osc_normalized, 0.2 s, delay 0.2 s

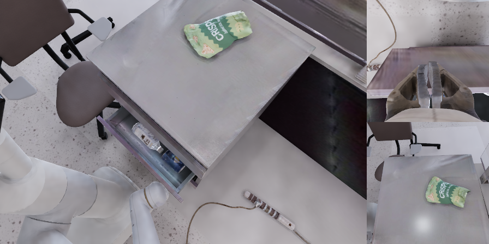R 225 -207 -405, 20 4 -98, 1 100 5, 0. Camera 230 -327 676, 27 24 -93, 67 -74 0

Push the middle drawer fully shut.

[0.226, -0.005, 0.001, 0.005, -0.203, 0.200, 1.00]
